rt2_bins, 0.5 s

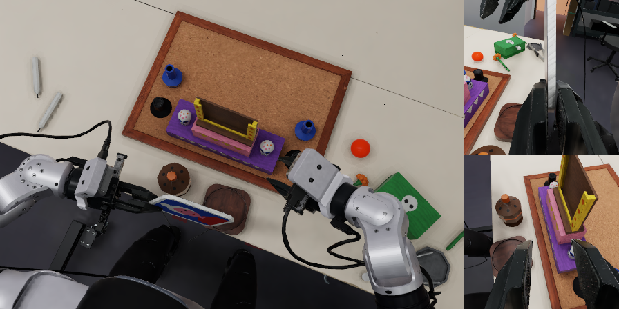R 285 -68 207, 16 82 -55, 98 -19 2, 32. L 168 85 202, 14 -98 -13, -98 -16 15, 5. Camera 147 -46 849, 21 8 -97, 37 -93 0

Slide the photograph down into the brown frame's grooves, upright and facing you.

0 116 144 122 112 143 178 154 156 112 100 193 129 110 255
